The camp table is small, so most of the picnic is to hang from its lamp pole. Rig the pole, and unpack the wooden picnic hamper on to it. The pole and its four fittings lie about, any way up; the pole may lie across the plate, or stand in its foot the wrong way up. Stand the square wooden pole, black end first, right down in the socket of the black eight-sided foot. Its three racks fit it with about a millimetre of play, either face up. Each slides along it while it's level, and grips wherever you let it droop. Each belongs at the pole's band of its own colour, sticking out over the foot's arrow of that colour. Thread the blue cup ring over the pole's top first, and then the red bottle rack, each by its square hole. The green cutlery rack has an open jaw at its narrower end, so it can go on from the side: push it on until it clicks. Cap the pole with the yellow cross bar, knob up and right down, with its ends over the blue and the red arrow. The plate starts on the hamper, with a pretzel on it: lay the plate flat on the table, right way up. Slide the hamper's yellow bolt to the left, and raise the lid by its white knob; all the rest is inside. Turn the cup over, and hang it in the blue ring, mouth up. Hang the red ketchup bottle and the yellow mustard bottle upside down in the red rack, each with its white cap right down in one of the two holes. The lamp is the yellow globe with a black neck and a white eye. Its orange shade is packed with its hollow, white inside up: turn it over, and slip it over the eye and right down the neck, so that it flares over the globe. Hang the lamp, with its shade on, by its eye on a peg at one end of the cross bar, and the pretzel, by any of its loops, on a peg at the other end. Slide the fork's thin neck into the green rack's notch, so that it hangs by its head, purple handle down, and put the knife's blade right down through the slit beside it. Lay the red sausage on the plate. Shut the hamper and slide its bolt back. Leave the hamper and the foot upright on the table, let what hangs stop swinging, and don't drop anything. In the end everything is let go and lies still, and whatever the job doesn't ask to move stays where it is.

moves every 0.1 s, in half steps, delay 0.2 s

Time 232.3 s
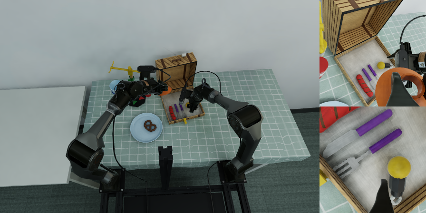C560 R538728386487594530531475592049 L498669376554564555584461461028

R495520508
R491536513502500498500
R491534513
R491530517
R495526518506500500500
R497526520506500500500
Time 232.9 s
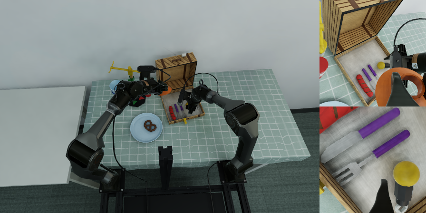C560 R537733386488595529530476592049 L498669376554564555584461461028

R497520516
R497518514
R499516514
R499516514
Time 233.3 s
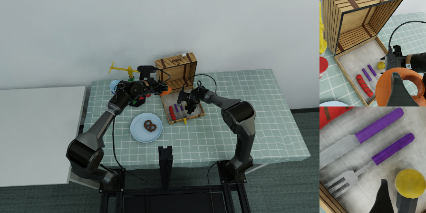C560 R537737388488595530530475592049 L498669376554564555584461461028

R499514514
R497514514
R497508514
R499502512
